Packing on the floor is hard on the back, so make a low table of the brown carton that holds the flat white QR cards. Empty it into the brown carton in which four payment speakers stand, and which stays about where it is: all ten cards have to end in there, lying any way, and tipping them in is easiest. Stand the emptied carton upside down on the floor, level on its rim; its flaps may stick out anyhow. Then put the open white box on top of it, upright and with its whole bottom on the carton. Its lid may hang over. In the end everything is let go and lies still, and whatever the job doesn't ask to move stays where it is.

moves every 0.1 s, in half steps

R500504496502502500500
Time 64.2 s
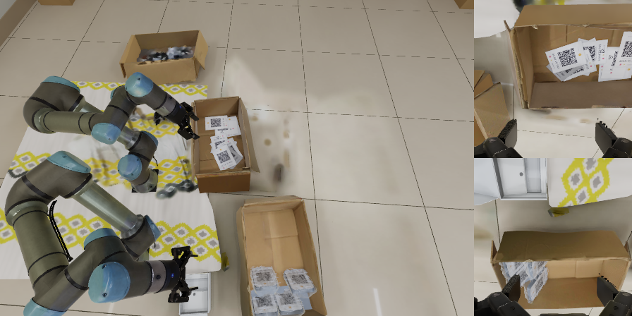C564 R469702245547588504494498600088 L461699381549587503493501600088

R499520488504510504500
R495542474510522509500
R492566460513534513500
R487582449517546515500
R481598443517554519500
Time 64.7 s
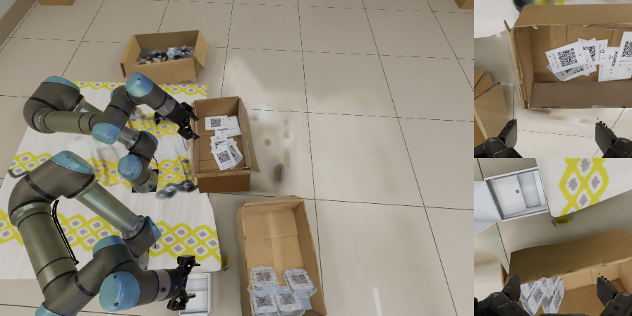C564 R467714238541591502518490598088 L461699381549587503493501600088

R473610438519562521500
R467620438521566523500
R457626440521572523500
R451628445519572523500
R443628451515574523500
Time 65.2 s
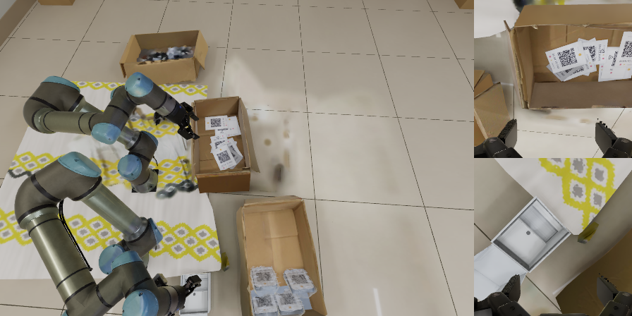C564 R458741224523597499568485572088 L461699381549587503493501600088

R438624458515574523500
R436616466513572523500
R437606474511566521500
R439594483507560518500
R445580489505552516500
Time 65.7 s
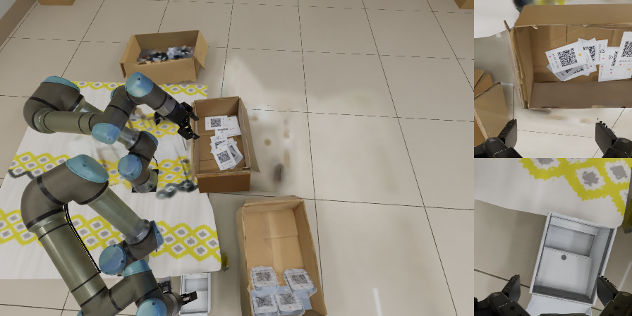C564 R444765218506600499597494525088 L461699381549587503493501600088

R452564493503542514500
R464548498503532510500
R476530499502520506500
R490514499502508502500
R498506500
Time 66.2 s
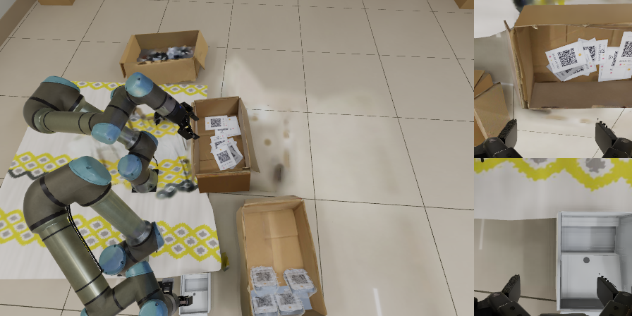C564 R438773217500600500600500507088 L461699381549587503493501600088

hold
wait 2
L500504502498498502500
L499516510496488504500
L501534520492476508500
L498554530487462511500
